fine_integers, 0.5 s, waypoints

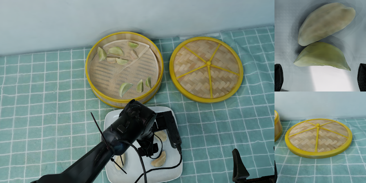R 181 -295 168, 97 -2 -22, -2 -100 -1, 99. L 287 -35 45, 1 -9 -100, -99 -11 0, 77. Camera 149 8 773, 36 -5 -93, -14 -99 0
18125,-29486,16814,24564,-376,19544,9940,28694,-3478,4460,22972,-20593,1042,7702

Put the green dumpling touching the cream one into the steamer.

18128,-29494,16833,24547,-356,19542,9940,28683,-4061,2246,22835,-20731,1280,7748
